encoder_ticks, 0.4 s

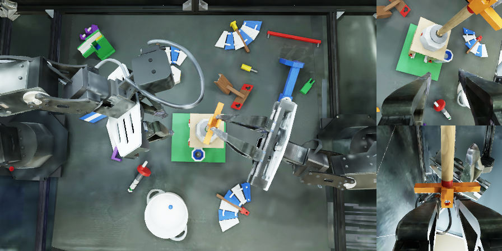R joints 8 -20 48 -129 40 -42, 40 -49 311, 35 94 0, -94 35 0, 14. L joints 15 -10 12 -20 54 -4, 44 48 263, -13 -60 -79, -89 -29 36, 34. Camera 2 -4 694, 9 2 -100, 1 -100 -2
2145,1818,2600,575,2506,1567,14,2215,1930,2188,1824,2666,2001,34

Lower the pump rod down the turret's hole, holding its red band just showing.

2145,1827,2608,561,2517,1585,0,2215,1930,2188,1824,2666,2001,34
